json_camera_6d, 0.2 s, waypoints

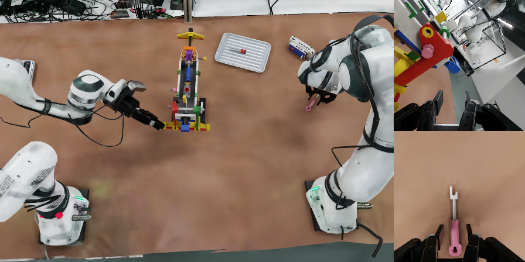R 544 -143 1393, 1 43 90, 78 56 -28, 41. L -137 -19 1107, 84 53 -12, -18 6 -98, 40. Camera 1221, 0 -43 -90
{"right": {"position": [0.544, -0.143, 1.393], "rotation": [0.620, -0.712, 0.328, 0.784, 0.556, -0.276], "gripper": 0.041}, "left": {"position": [-0.137, -0.019, 1.107], "rotation": [0.508, -0.848, -0.151, -0.184, 0.065, -0.981], "gripper": 0.040}}

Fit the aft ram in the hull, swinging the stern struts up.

{"right": {"position": [0.546, -0.144, 1.402], "rotation": [0.621, -0.715, 0.322, 0.784, 0.558, -0.274], "gripper": 0.042}, "left": {"position": [-0.136, -0.019, 1.107], "rotation": [0.508, -0.848, -0.151, -0.184, 0.065, -0.981], "gripper": 0.041}}
